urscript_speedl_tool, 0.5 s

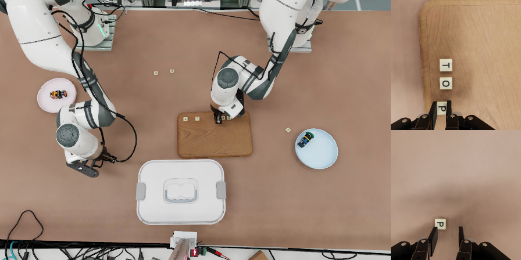R -402 1042 198, -2 100 -1, -91 -1 41, 34. L 80 1037 395, -3 100 2, 1 2 -100, 17. Camera 1082, -1 95 30, 100 1 0

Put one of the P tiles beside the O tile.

speedl(in_tool([0.001, 0.000, 0.000, 0.00, 0.00, 0.01]), a=5) # right
rq_move(158) # right
speedl(in_tool([0.000, 0.000, 0.001, 0.01, -0.01, 0.00]), a=5) # left
rq_move(254) # left
